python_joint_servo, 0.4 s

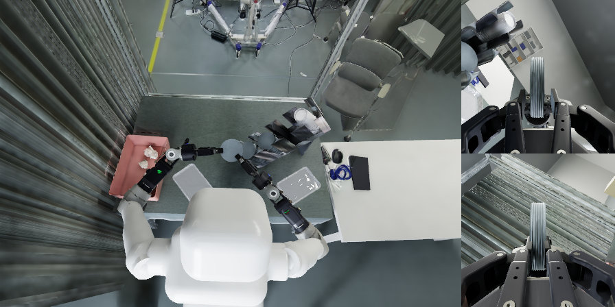R joints -10 -30 31 -119 -11 -5 5, 392 -69 372, 63 71 31, 53 -10 -84, 15. L joints -42 28 -44 -86 36 -20 -47, 418 5 379, 2 -99 14, -52 11 85, 37. Camera -15 -25 1223, 44 -1 -90, 1 -100 2
right.servo_j([-0.179, -0.529, 0.539, -2.069, -0.191, -0.079, 0.079])
right.gripper.move(0.015)
left.servo_j([-0.739, 0.494, -0.769, -1.498, 0.622, -0.351, -0.818])
left.gripper.move(0.037)

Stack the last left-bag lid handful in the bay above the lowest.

right.servo_j([-0.174, -0.540, 0.526, -2.073, -0.178, -0.033, 0.056])
right.gripper.move(0.000)
left.servo_j([-0.717, 0.546, -0.749, -1.496, 0.657, -0.384, -0.859])
